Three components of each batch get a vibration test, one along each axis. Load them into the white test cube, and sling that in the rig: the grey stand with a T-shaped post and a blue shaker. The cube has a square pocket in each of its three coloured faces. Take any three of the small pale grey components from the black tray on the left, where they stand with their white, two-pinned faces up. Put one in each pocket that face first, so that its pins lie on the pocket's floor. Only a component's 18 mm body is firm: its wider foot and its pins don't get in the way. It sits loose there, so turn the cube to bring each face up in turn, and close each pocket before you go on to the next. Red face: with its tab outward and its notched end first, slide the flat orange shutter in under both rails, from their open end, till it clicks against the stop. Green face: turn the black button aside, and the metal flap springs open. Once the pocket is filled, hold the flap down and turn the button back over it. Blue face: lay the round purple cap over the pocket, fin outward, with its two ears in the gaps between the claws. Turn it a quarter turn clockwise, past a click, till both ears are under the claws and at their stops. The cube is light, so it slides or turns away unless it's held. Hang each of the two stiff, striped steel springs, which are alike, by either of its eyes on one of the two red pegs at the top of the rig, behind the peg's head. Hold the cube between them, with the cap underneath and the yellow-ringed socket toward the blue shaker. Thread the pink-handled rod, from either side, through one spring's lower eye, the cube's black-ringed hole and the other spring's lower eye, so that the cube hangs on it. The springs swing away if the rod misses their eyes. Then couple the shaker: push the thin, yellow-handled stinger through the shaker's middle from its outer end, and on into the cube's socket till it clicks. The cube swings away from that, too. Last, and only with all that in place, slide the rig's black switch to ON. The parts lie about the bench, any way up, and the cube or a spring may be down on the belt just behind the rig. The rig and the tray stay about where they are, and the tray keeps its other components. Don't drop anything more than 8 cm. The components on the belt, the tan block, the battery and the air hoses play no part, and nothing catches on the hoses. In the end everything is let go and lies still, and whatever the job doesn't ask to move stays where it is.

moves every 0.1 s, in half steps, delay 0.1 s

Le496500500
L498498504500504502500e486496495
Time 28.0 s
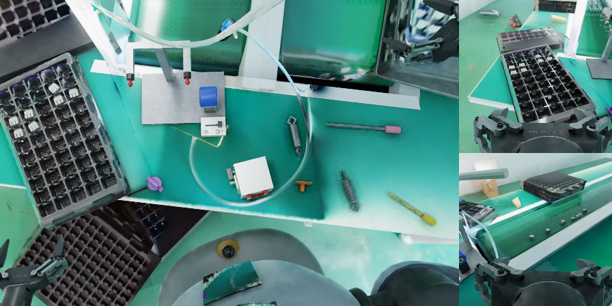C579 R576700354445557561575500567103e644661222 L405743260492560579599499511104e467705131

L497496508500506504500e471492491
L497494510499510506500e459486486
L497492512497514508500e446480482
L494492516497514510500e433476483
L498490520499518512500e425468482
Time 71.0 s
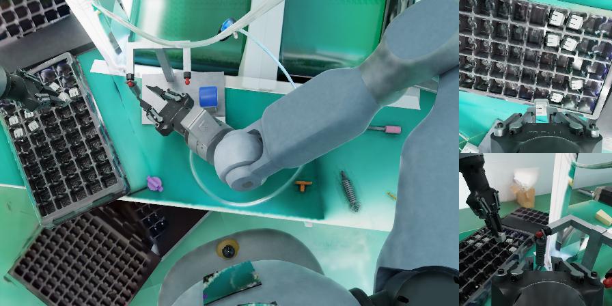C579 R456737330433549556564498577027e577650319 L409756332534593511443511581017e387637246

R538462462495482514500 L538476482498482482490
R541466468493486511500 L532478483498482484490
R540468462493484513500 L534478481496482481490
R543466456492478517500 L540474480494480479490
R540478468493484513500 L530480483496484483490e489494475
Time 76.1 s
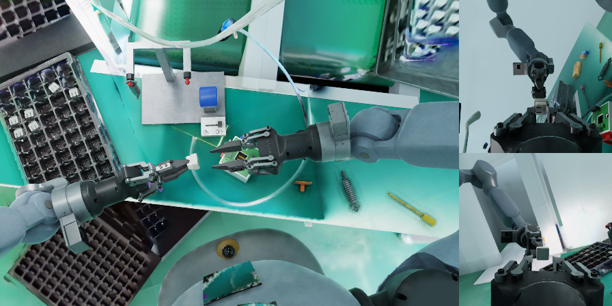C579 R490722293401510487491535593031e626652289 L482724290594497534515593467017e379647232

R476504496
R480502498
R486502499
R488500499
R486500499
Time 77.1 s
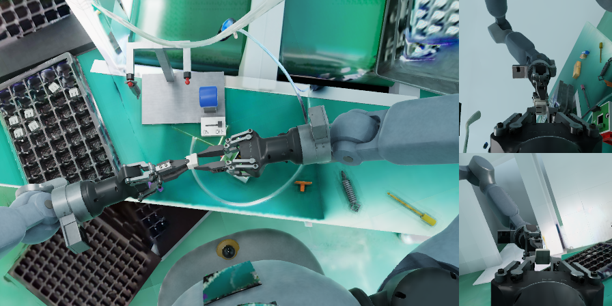C579 R484723292401510487491535593020e621653295 L482724291594497534515593467017e379647232

R498498498500500500491
R498498498500500500491
R498496498500500500491
R498496498
R498498498
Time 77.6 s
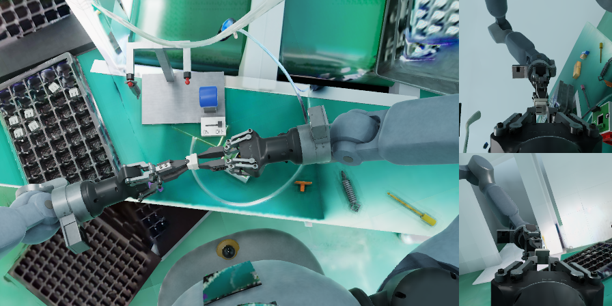C579 R484723292401510487492535593017e621653295 L482724290594497534515593467017e379647232

hold
R498498498
R498498498
R498498498
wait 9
L500500500500500500514
L500500500500500500513
L500500500500500500510
R503504506
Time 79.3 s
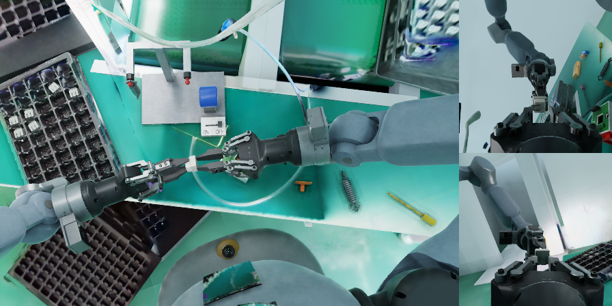C579 R483722291401509487491535593017e621653295 L482724291594497534515593467028e379647232

R503504506
R503504506
R503504506
R503504506 L473502491
R502504504 L446502480498500502500
R511506509500502482490 L449510489491498509500
R519508510500502466490 L468510497488500515500e504450500
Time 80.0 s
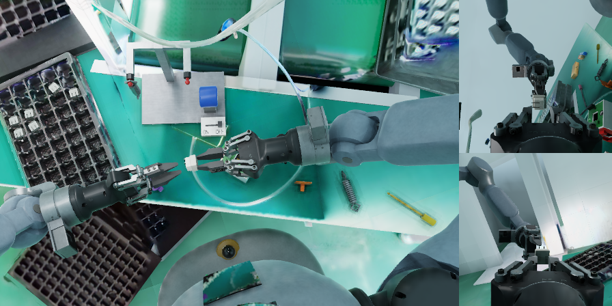C579 R484723292402513487492535593017e622653294 L476724288594499534513593465029e378645229

R519500510500502464490 L490508503484500520500e516430522
R519502506498502464490 L503514506477500524500
R519506506498504464490 L510510503478502522500
R519510506498504464490 L508512503480502522500
R519514506500504464490 L507516507477500524500
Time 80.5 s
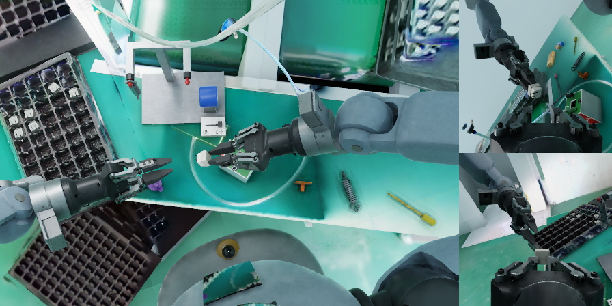C579 R490728294414549489509538592017e628644286 L473728291591526533495585448029e384627235

R517514510500506464490 L509520511473500523500e562422563
R517516506500506464490 L511522511472500521500e571432572
R517520506502504464490 L509526513470502521500
R517522506500504464490 L509530513468502517500
R519524506500504464490 L508532521470502515500e561482557
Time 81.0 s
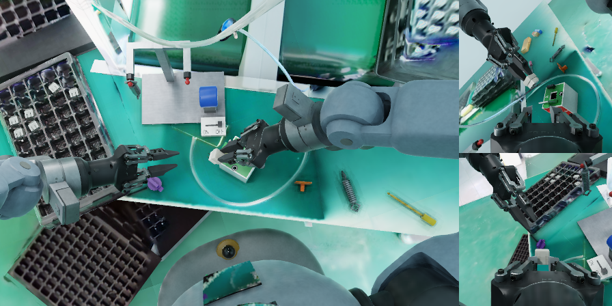C579 R495734297436576493528532591017e623637290 L476734296584550523481565427029e398614248

R519528508502504462490 L504532521469506513500e521510528
R519530508504506462490e416430558 L508528523469508509500
R519532510504506462490e400418558 L505526527471508509500
R527536513504506460490 L506522523471510509500
R527540515504506460490 L504520522473512509500
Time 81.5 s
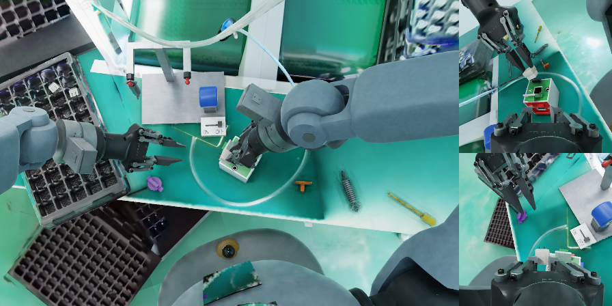C579 R499741298462593496541520589017e606624302 L478741299579561502471540413029e402617256

R521538512504506464490e377442538 L504518519475514509500e515544534
R511526509502504478490e403446520 L501512514485508505500e500536516
R515522514506502483490 L501508514490504503500
R515524510504504482490 L499510506487506505500
R512522505502504484490e425472506 L501508506489508505500e493534507
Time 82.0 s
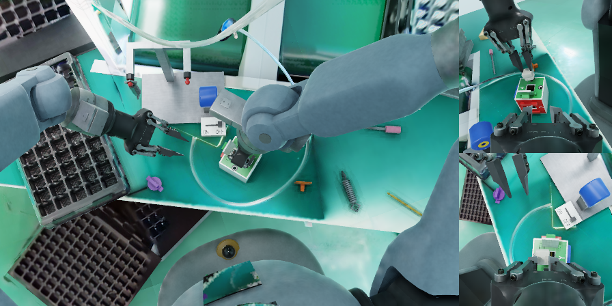C579 R504749300486599500548507587017e582614310 L479744302575565484461522410029e405625262

R507518507501504486490e426468500 L499508506492504503500e476542496
R509514511503502488490 L499506506494502501500
R507510509503502492490 L502502502
R508510505501502492490e460484498 L502506504490506503500e495538506
R508512505501502492490e452482495 L502510504481510506500e502556516
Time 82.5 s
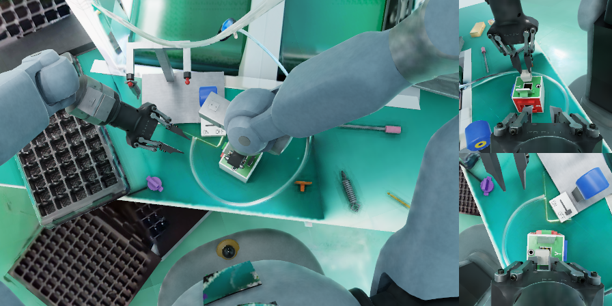C579 R505753300497600501551501586017e568610311 L478746302571566473455512411029e405633264

R507510509503502492490 L503510512481508506500
R506508505 L501508512487508505500
R502504502 L499508510492506503500e505538509
L499506506e492530499
L502504502
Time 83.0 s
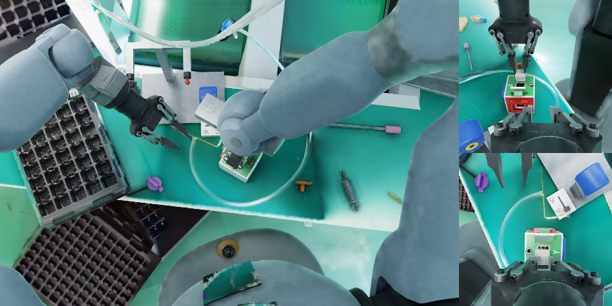C579 R506754301500600502552499586017e562608310 L479747305566564462450500414029e407642268

hold
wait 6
R504520502498500498490
R506540503497500494490
R504536502
R500522502
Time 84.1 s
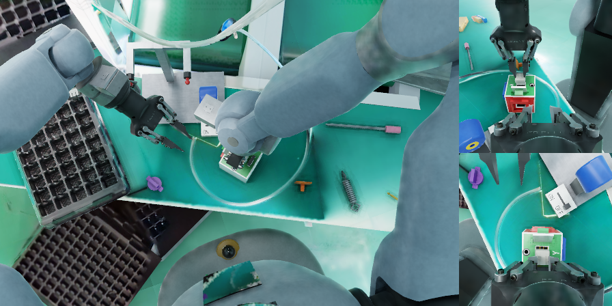C579 R507760301503600500552498585017e559612312 L479747304566564462450500414029e407643268

R500516500
R500516498
R500510500500500500514
R500504502500500500505
hold
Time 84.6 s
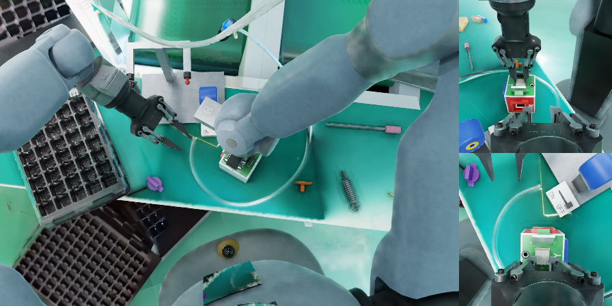C579 R507763301503600500552498585021e558614313 L479747304566564462450500414029e407643268

hold
hold
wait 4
R500488498
R500476500
R498456500
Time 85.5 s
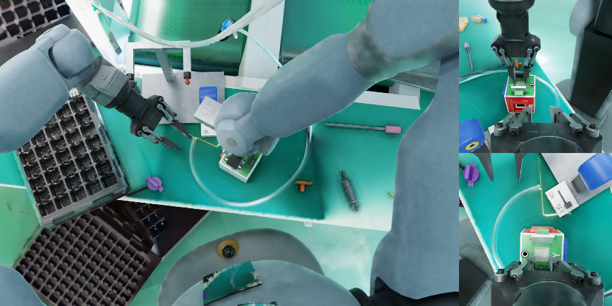C579 R507761302503600500552498585022e558612312 L479747304566564462450500414029e407643268

R496442500
R494454499
R496472500e500468482
R498488498e493480489
R500496500
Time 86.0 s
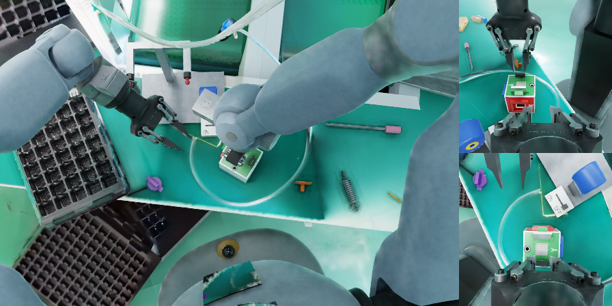C579 R507752302503600500552498585022e561605309 L479747304566564462450500414029e407643268

hold
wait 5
R502500500500484500500 L525506509505500509500
R504500498500468502500 L551514515510500517500
R502500496498480502500 L542502506507502511500
R503500494498484500500e479482490 L530504503505502511500e504500502
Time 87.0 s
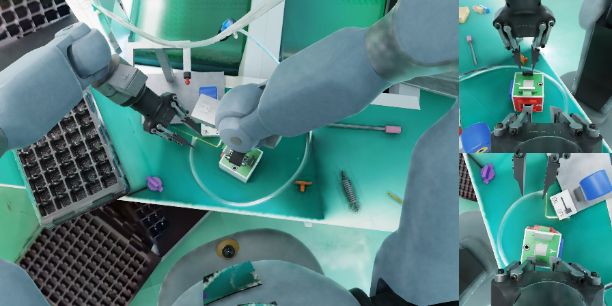C579 R507752301502600501539499592022e560604308 L486749306562570465450501414029e410640271

R502500498500478500500e471478487 L531510511509500513500e506502505
R504500502500480500500 L546504507507502507500
R504502498500488500500 L526504503503502506500
R504500498500480500500e483486490 L517502506503500506500
R504500496498468500500e479482488 L515502508505500507500
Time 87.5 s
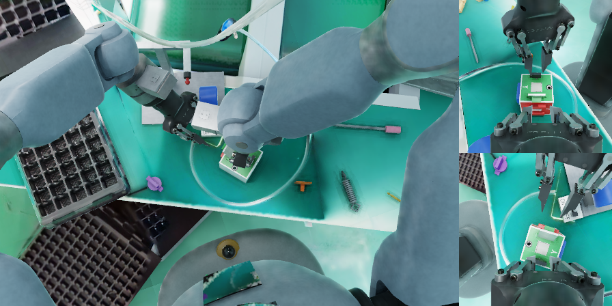C579 R507752300501600500521499598022e557602307 L493751308555577469450501413029e413640272

R504500500500480500500 L512500503e494510497
R504500500500480500500 Le486520495
R504500498500468500500
R506500497500464500500e481486488
R507502495500464500500e479484488
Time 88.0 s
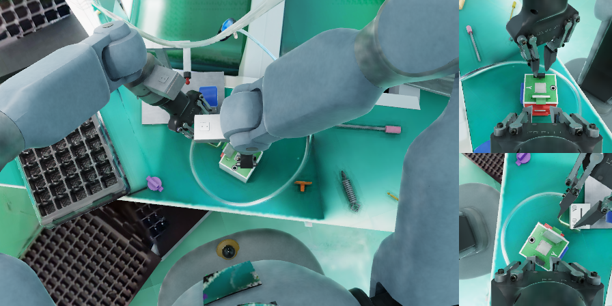C579 R508752300501600501497499600022e555600305 L494751309554579470450501414029e412641272

R506500499500464500500
R506500497500464500500 Le488516495
R506500497500464500500 Le486520495
R507502495498464500500
R506502499500466500500
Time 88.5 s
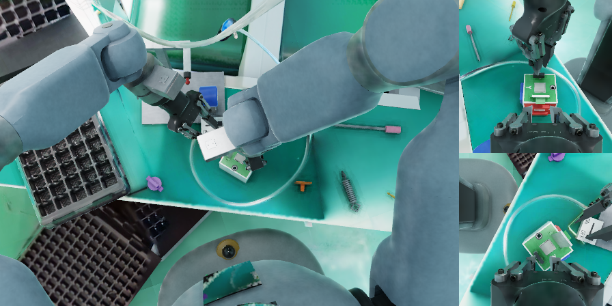C579 R509752299500600501460499591022e552597303 L494751309554579470450501414029e411643271

R504500498500466500500e514506505
R504500496500464500500e523510508
R501502494500464502500
R503502492498464502500 Le490516495
R507500495500464500500e517508506 Le488518495
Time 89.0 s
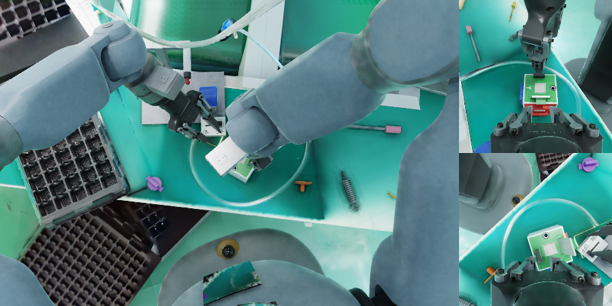C579 R510753298499600501434498575022e552597303 L494751309554579470450501414029e411643271

R506500499500464500500e527512511
R501502492498466502500
R500500496500476500500
R504500498500486498500e523512510
R502500500500494500500e529516513
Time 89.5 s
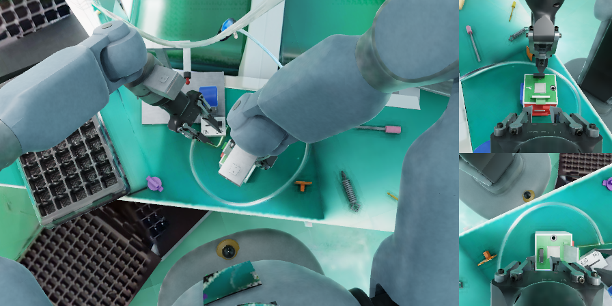C579 R512753297499600501415499553022e554598304 L494751309554579470450501414029e409646270

R496500498 Le496510498
Le496510498
hold
hold
hold
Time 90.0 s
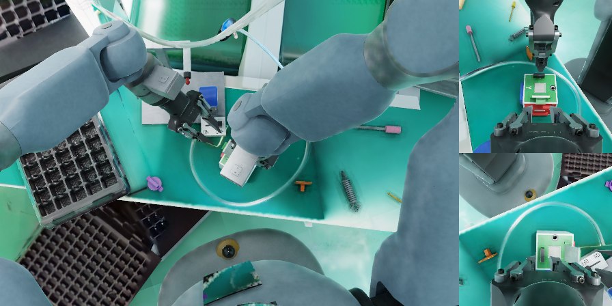C579 R512753297499600501415499552022e557600306 L494751309554579470450501414029e409647270

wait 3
R500526500 L507510495
R500552502 L515520489
R504548500e499552532 L520524484
R504534502e511542525 L520524484
R498516500500500500478 L518520486
R498504502500500500478 L518516484e500522500
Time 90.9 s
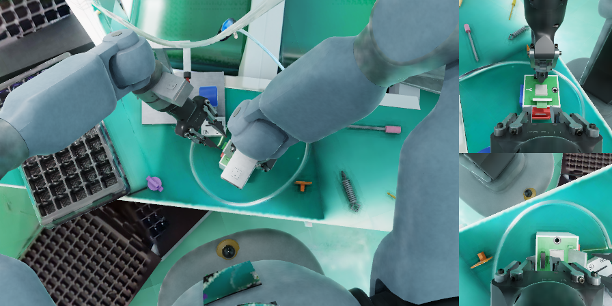C579 R512762297499600501414499552012e557609311 L498756307554579470450501413029e410649271

R498500504500500500489 L518504486e496518498
R500500502500500500494 L522492486
R500500500500500500494e514508505 L521492488
R500500500500500500494e516510506 L522494486
L522496486
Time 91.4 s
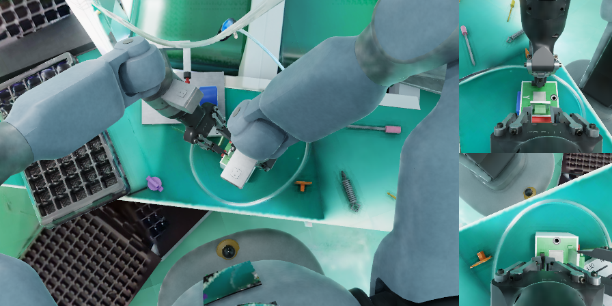C579 R512762297499600501414499552007e558610311 L502757304554579470450501413029e410652271

L521500488
L521506488
L519510488e502518500
L511508489e498518498
L509508491
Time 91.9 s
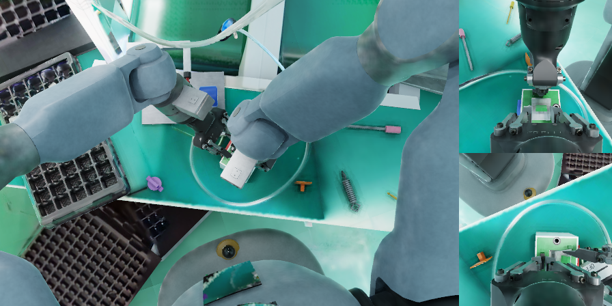C579 R512762297499600501414499552007e559610311 L507758301554579470450501414029e411653272

L507510495
L509510495
L506508497
L502510498
L500512498
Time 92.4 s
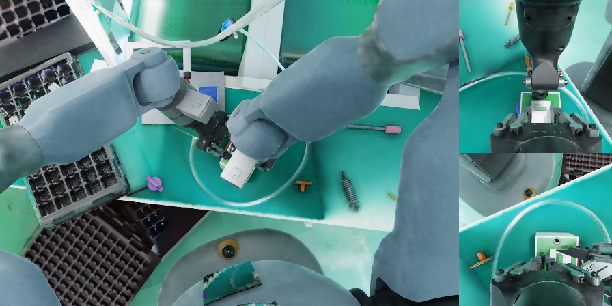C579 R512762297499600501414499552007e559610312 L508760301554579470450501414029e411655272

L502514496
L502508498
L500504498
L500504498
L500504498
L500504498
L500504498
L500504498
L500504498
L498504498
L498504498
L498504498
L498504498
L498504498
R498500500500490500494 L498504498
R498500500500480500494 L498504498
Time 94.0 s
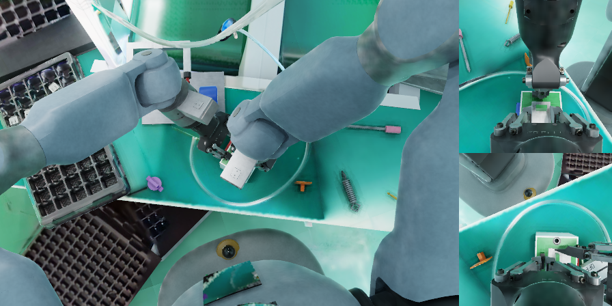C579 R512762297499600501414499551007e559610311 L508761300554579470450501414029e412656272

R500500500500476500494 L498504498
R500500500500476500494e504502500 L498504498
R498500502500478500494e510506503 L498504498
R498500500500480500494 L498504498
R498500500500478500494 L498504498
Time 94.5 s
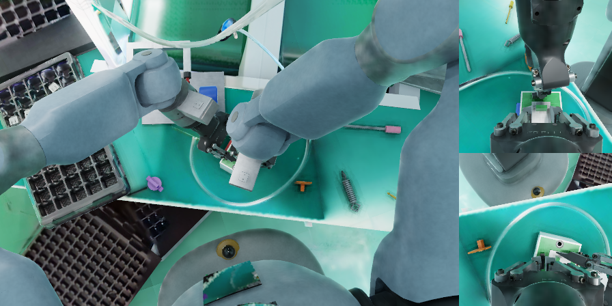C579 R512762297499600500405499530007e558610311 L508761301554578470450502414029e412656272

R498500500500476500494 L498504498
R498500500500476502494e510506503 L498504498
R498500500500476502494e517510506 L498504498
R498500500500478500494 L498504498
R498500500500478500494 L498504498
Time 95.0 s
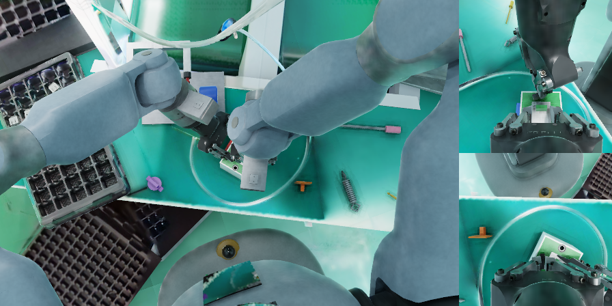C579 R512762297498600500400498508007e558610311 L509761301554578470450502414029e412656272

R498500500500470500494e502502502 L498504498
R498500500500464500494e506506503 L498504498
R498500500500464500494 L498504498
R498500500500464500494 L496504498
R498500500500464500494 L496504498
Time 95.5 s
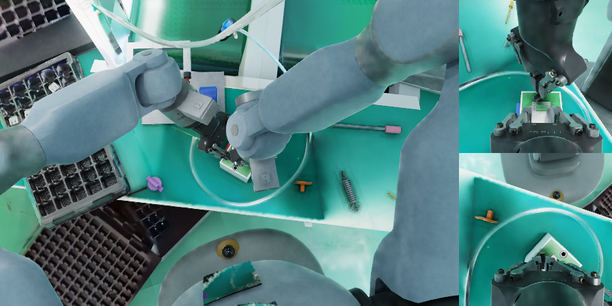C579 R513762297499600500402499479007e558610311 L509761301554578470450502414029e412656272

R498500500500462500494e510506503 L498504498
R498500500500462500494e517512506 L498504498
R498500500500464502494 L498504498
R498500500500464502494 L496504498
R498500500500464500494 L496504498
